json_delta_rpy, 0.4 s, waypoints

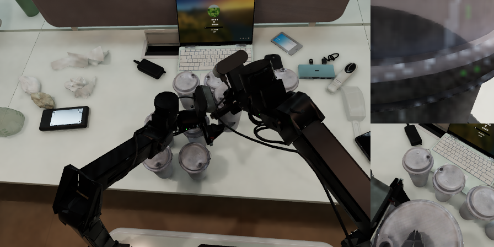R 389 -27 314, 62 44 -65, 58 -81 0, 0. L 387 -24 211, 28 -94 -18, -95 -30 5, 67. Camera -14 -17 930, 45 14 -88, 8 -99 -11

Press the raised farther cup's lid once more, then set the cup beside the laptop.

{"right": {"position": {"x": -2.7, "y": -1.8, "z": 4.9}, "rotation": {"roll": -1.4, "pitch": 2.0, "yaw": 0.2}}, "left": {"position": {"x": -0.1, "y": -0.2, "z": 5.4}, "rotation": {"roll": -0.6, "pitch": -1.3, "yaw": -0.4}, "grip": 0.57}}
